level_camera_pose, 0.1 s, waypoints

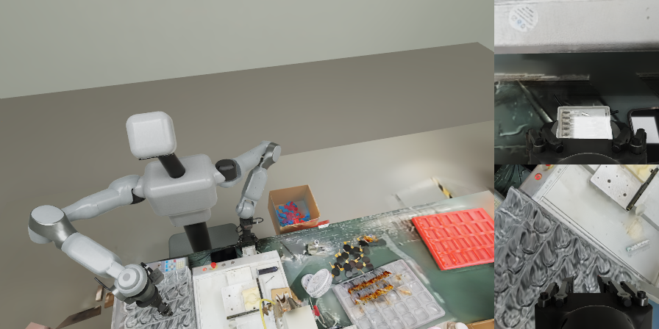R -312 1186 232, 18 98 -9, 76 -20 -62, 38. L 11 1527 612, 10 87 -49, -98 -1 -21, 81. Camera 1547, 0 77 64, 100 0 0
R422796308518598491576480438038 L503882403510587451402499479081

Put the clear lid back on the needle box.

R422796308518598491576480438040 L503882403511586451402500478089
